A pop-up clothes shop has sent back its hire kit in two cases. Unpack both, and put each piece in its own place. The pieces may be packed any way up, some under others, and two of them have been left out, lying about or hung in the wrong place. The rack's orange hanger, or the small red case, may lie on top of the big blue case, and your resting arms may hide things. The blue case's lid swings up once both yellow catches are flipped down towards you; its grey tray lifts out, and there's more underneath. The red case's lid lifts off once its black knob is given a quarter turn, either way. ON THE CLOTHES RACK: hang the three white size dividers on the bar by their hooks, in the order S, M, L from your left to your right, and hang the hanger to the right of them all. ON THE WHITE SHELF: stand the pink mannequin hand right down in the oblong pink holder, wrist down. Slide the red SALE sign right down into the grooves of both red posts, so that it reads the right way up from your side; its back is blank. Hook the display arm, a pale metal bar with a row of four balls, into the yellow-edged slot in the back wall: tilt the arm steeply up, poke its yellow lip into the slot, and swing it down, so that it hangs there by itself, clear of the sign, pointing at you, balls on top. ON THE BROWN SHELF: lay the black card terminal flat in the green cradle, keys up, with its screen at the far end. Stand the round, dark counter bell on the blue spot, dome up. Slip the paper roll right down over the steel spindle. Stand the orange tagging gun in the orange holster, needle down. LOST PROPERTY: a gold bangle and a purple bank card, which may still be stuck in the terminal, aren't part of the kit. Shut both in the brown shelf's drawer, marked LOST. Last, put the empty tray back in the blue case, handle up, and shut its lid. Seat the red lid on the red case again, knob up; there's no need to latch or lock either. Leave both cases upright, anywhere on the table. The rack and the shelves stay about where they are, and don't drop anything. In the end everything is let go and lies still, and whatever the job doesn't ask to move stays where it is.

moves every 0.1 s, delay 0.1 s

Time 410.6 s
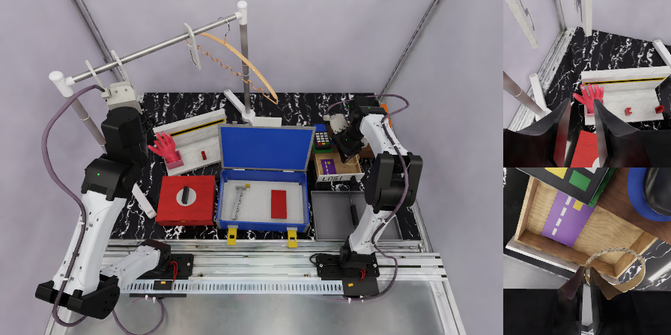C560 R586720387492599515584499554005 L427645375472525593596503528024

R499504498
hold
hold
R500498500
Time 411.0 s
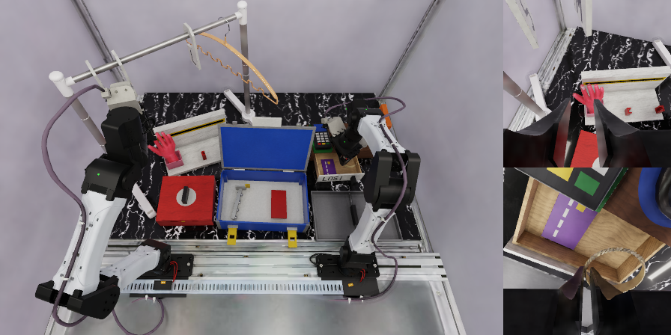C560 R586721387492599513584499555005 L427645375472525593596503528024

R500498500
R500498500
R500498500
R500498500
R500498500
R500498500
hold
hold
R500498500
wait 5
R500503504502500500495
R500508507504500500495
R500513507505500500495
R500518506504500501495
R500518506504500501495
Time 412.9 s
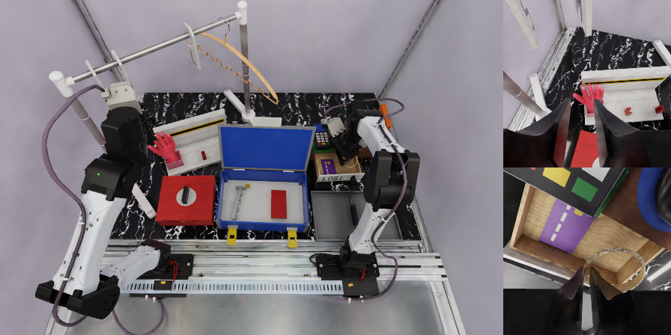C560 R586724387492599514584499555005 L427645375472525593596503528024

R499517507504500501495
R499518507504500501495
R499517505503500501495
R499516504
